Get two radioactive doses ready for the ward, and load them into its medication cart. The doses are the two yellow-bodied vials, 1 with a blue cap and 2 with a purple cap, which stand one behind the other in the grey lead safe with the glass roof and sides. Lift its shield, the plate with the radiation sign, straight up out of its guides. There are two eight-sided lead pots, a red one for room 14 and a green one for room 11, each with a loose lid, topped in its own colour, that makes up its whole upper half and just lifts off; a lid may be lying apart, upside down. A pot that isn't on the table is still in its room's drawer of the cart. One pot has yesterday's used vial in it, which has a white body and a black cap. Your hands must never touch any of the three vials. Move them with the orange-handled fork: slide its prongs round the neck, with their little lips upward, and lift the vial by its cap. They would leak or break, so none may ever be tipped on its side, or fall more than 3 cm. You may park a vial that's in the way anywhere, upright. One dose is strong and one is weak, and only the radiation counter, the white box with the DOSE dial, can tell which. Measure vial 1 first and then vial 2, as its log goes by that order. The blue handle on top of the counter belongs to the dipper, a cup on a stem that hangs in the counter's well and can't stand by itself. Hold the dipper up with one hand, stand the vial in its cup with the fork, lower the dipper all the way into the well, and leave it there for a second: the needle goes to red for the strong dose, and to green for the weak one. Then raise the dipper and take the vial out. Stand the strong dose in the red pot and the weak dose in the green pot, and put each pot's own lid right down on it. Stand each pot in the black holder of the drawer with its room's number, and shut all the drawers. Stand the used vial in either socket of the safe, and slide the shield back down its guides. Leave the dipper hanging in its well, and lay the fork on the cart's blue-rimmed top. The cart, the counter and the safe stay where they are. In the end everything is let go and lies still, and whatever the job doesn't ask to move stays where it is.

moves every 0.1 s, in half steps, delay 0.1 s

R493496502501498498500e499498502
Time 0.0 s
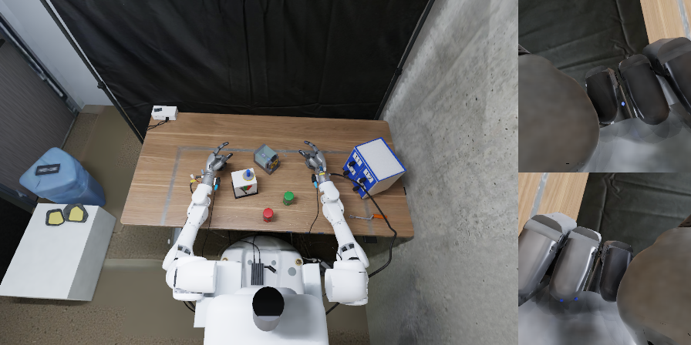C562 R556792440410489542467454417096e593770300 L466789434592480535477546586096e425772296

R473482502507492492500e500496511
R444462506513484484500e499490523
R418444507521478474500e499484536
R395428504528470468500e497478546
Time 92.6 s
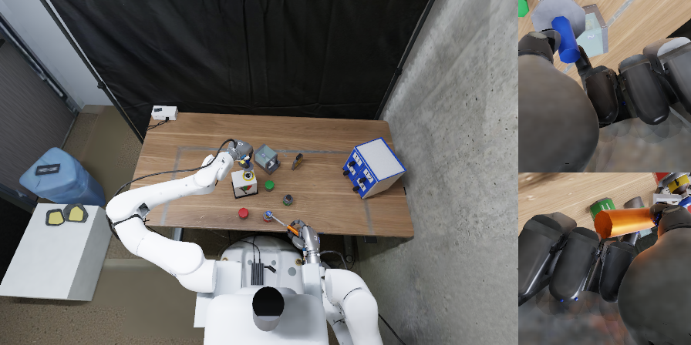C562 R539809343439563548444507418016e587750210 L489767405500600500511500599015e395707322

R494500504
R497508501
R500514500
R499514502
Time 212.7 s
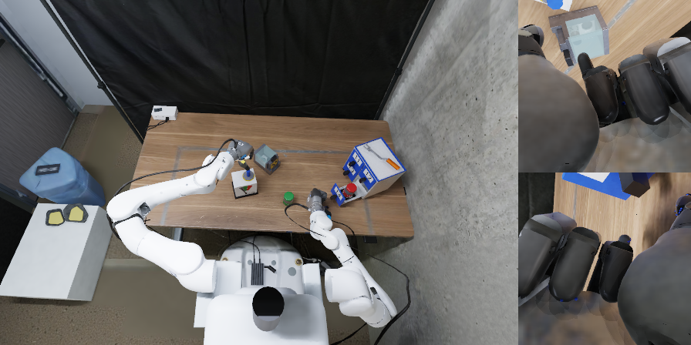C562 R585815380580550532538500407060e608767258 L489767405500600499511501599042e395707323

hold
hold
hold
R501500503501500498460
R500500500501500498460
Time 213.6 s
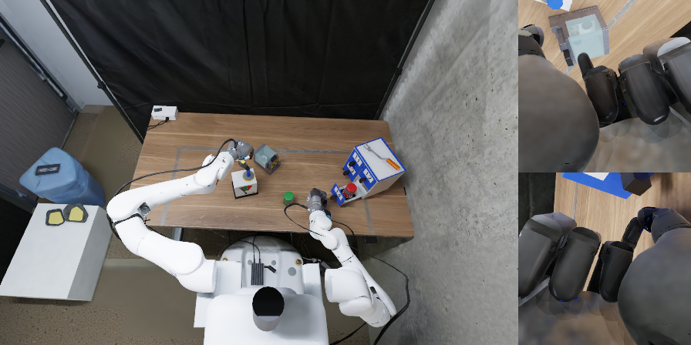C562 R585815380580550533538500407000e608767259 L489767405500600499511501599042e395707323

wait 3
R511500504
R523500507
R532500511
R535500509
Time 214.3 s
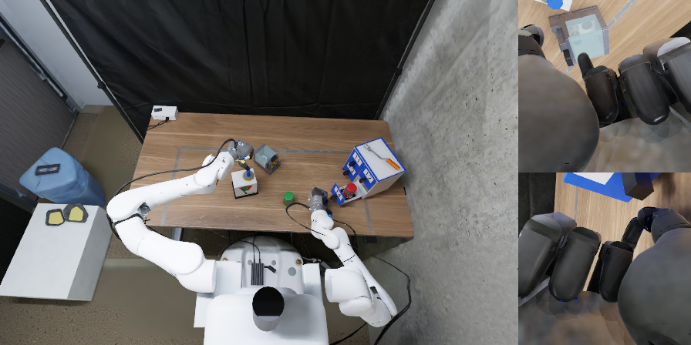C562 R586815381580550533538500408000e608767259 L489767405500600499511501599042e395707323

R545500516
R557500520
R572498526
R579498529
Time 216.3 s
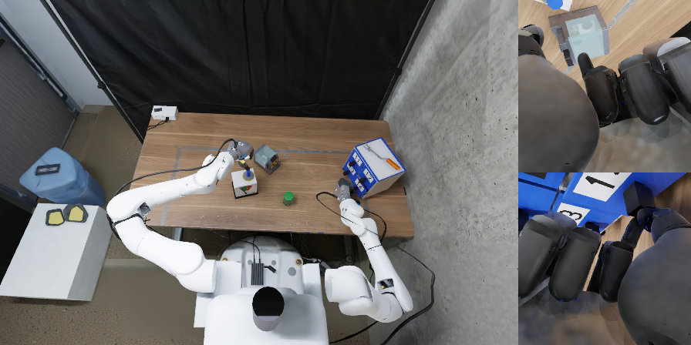C562 R619815394580550533538500407000e619758264 L489767405500600499511501599043e395707323

R506498502
R504498501
hold
R507498503
R513500505
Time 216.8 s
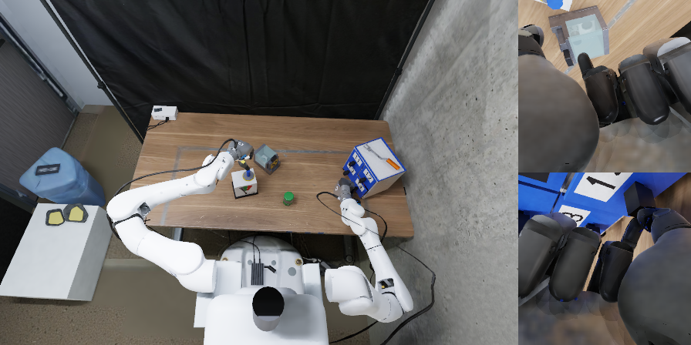C562 R620815395580550533538500407000e619758264 L489767405500600499511501599043e395707323

R513500505
R513498505
R515498506
R513498505
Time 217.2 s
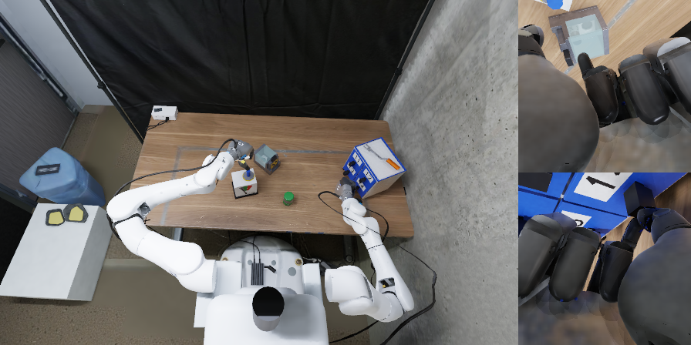C562 R622815395580550533538500407000e620758265 L489767405500600499511501599043e395707323

R512498503
R512498503
R500500500500500500500
hold
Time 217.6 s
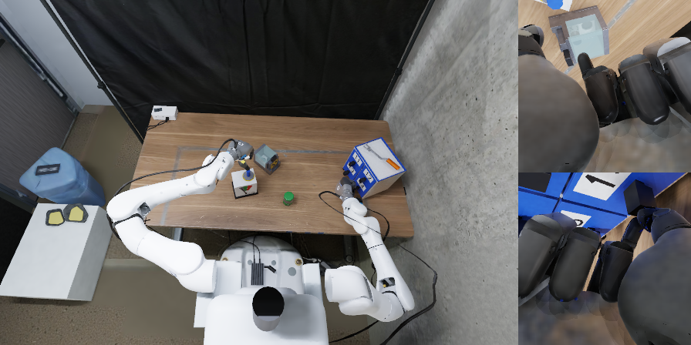C562 R622815396580550533539500408000e620758265 L489767405500600499511501599043e395707323

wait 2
R472492495501500498540
R443484493501500496540
R448488495502498501527
R465462529503498497506
R481432559504500489500
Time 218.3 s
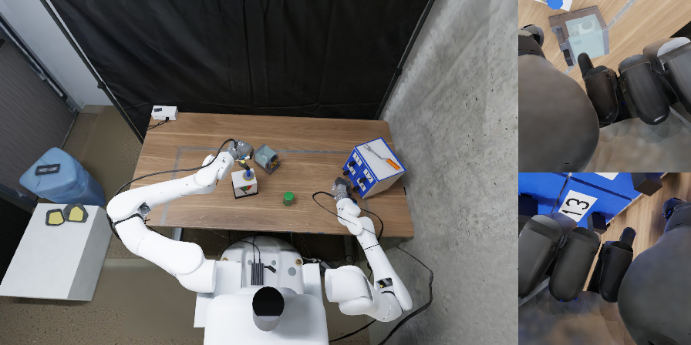C562 R615813395581548533538499408038e619759267 L489767405500600499511501599043e395707323

R474406582508500486500
R475400587510500487500
R475402587510498487500
R475404585510498487500
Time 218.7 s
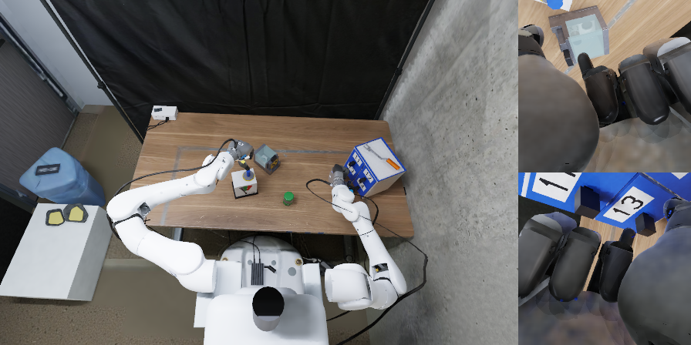C562 R612798408586539533537498407039e618759280 L489767405500600499511501599043e395707323

R483438555507500492500
R490470526
R496498505
R497502501
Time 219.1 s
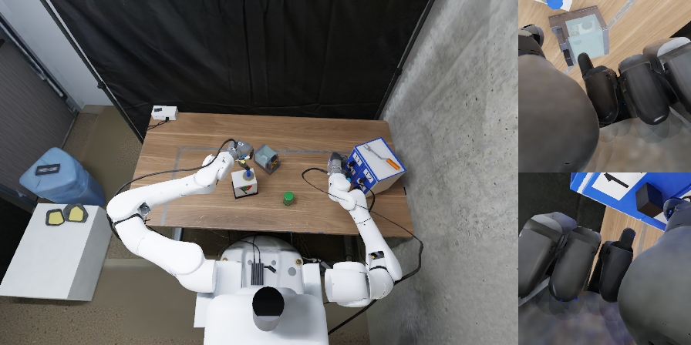C562 R610788416587534535537500407039e616759289 L489767405500600499511501599043e395707323

R496502500
R496502500
hold
hold
hold
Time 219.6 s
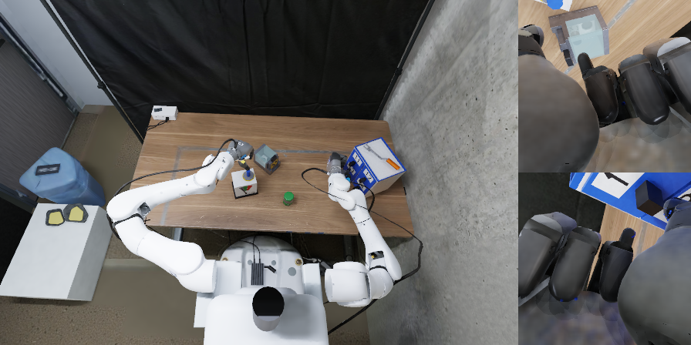C562 R610788417587534535537500407039e616759290 L489767405500600499511501599043e395707323

R513506505
R522512509
R527512508
R521508506
R517506505
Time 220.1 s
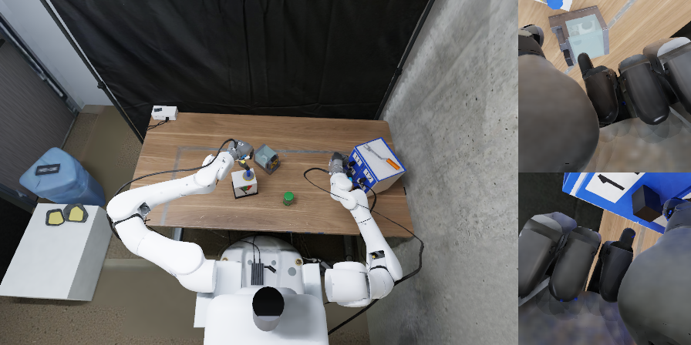C562 R613790418587534535537500407039e616758290 L489767405500600499511501599043e395707323

R517504507
R517502507
R517502507
R517502507
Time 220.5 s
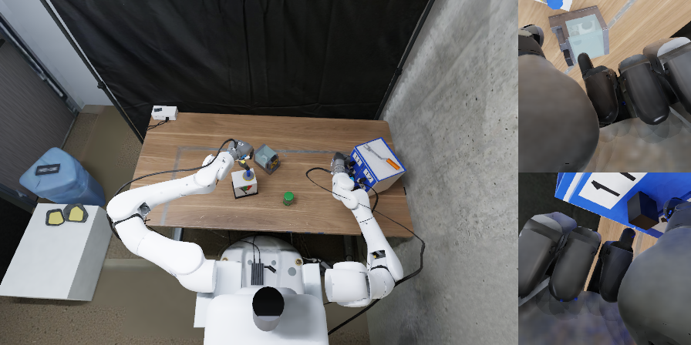C562 R615791419587534535537499407039e617758290 L489767405500600499511501599043e395707323

R514500503
R508498501
R504498501
hold
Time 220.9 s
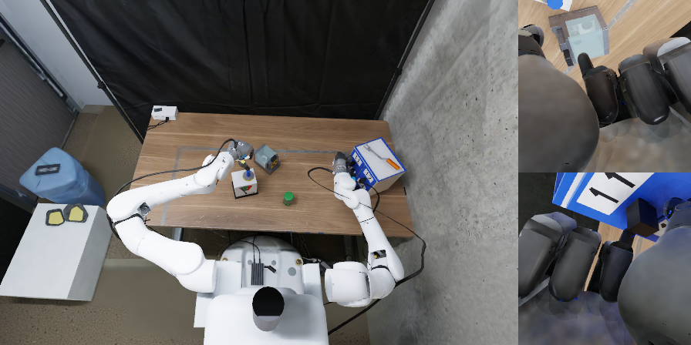C562 R617792420587534535537500407039e617757290 L489767405500600499511501599043e395707323

hold
R502498501500500500460
R500498500500500500460
R500500500500500500489
R500500500500500500489
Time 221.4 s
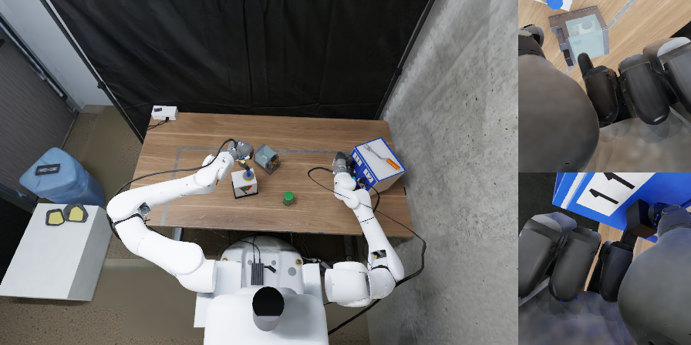C562 R617792420587534535537500407014e617757290 L489767405500600499511501599043e395707323

R500500500500500500489
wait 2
R480498492
R459498484
R439498476
R431498473
R450498480
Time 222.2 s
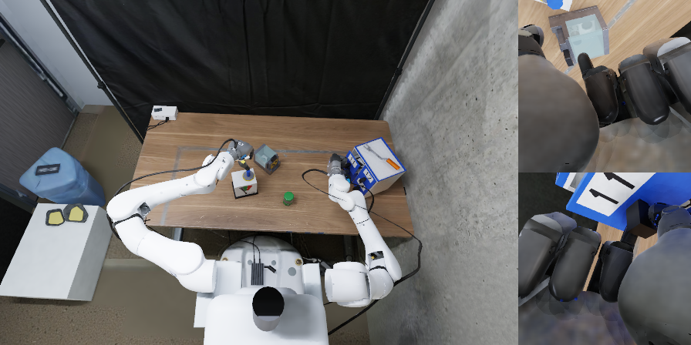C562 R609792416587534535537499407014e615759289 L489767405500600499511501599043e395707323

R450498480
R440500477
R450498480
R457498483
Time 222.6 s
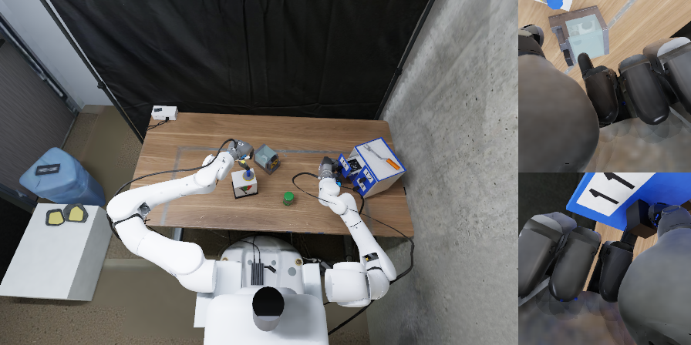C562 R599792412588534535537499407014e612762289 L489767405500600499511501599043e395707323

R459498484
R459498484
R466498487
R475498492
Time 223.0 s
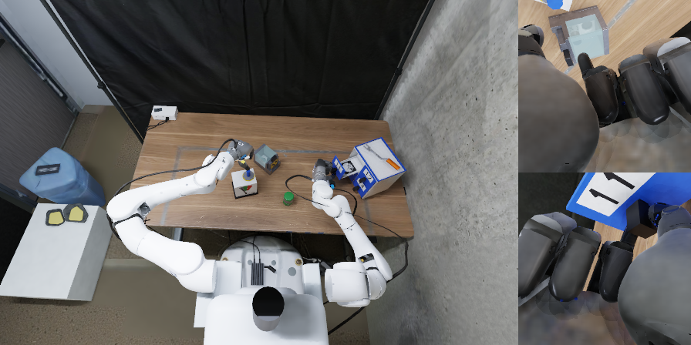C562 R593792410587534535537500407014e610764289 L489767405500600499511501599043e395707323

R479498494
R481498493
R481498493
R481498495
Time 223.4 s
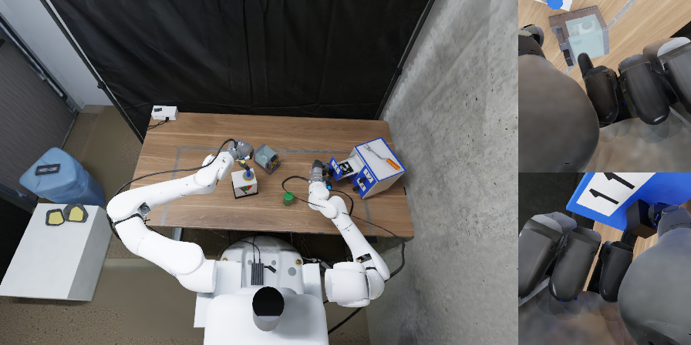C562 R589792408588534535537499407014e608766289 L489767405500600499511501599043e395707323

R481498495
R483498495
R486498497
R492498499e491508496
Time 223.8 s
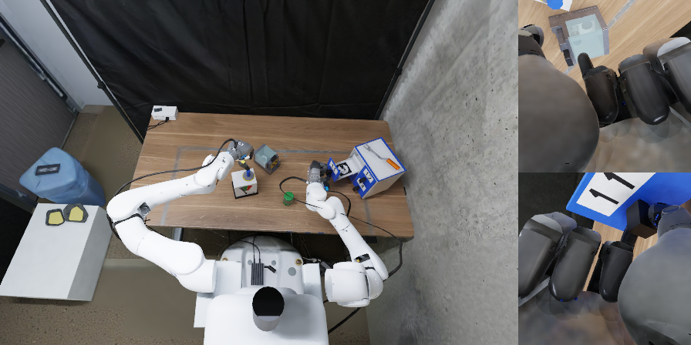C562 R586792407588534534537499407014e607766289 L489767405500600499511501599043e395707323

R494498500
R496498500
R496498500
R496498500
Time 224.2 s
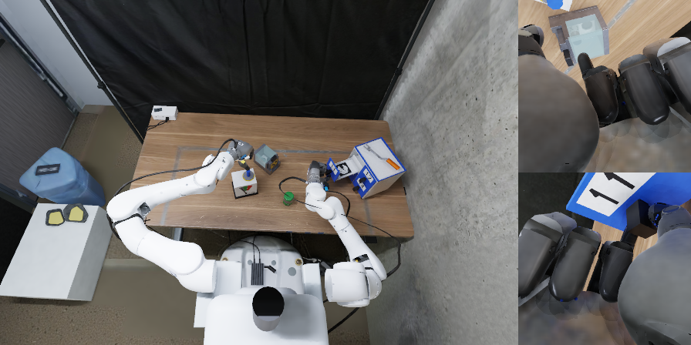C562 R586792407588534534537499407014e606767289 L489767405500600499511501599043e395707323

R496498500
hold
R498500499500498500540
R498500499500498500540
R500500500500500500540
R505502498500502500515
R504502500500502500507
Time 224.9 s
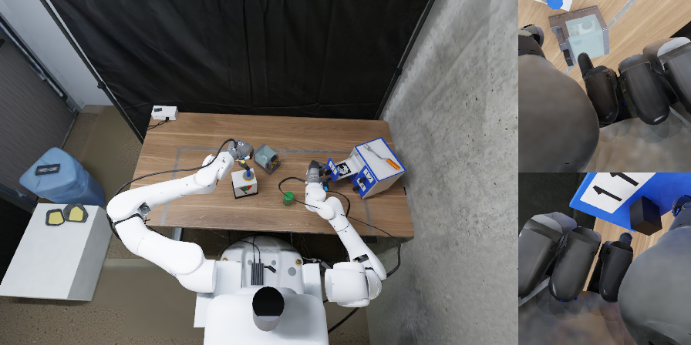C562 R585791407587534536538500407054e606767289 L489767405500600499511501599043e395707323

R503502499
hold
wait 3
R473494487499498502500
R447486477
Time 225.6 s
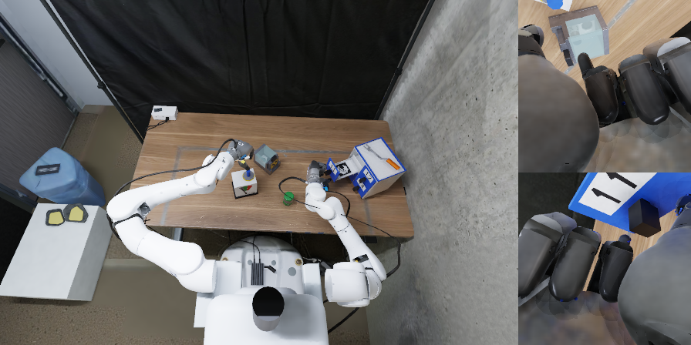C562 R586791407587534535537500407060e606767288 L489767405500600499511501599043e395707323

R445488481
R447500477495492513500
R444512467492490520500
R450512468495490519500e479518470
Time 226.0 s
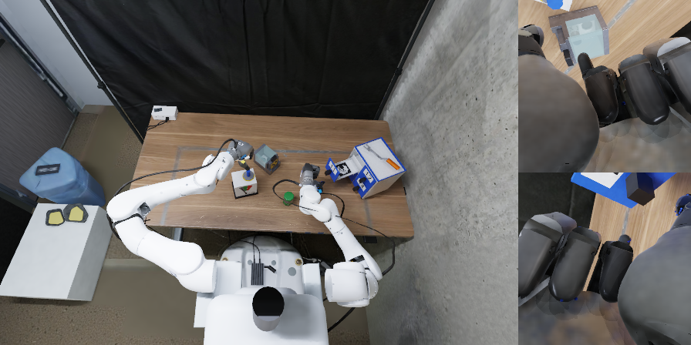C562 R575791402584540536540500408060e602770288 L489767405500600499511501599043e395707323

R449518465494490521500e477520465
R444522461491490524500
R452520464492490520500
R453518467494490521500
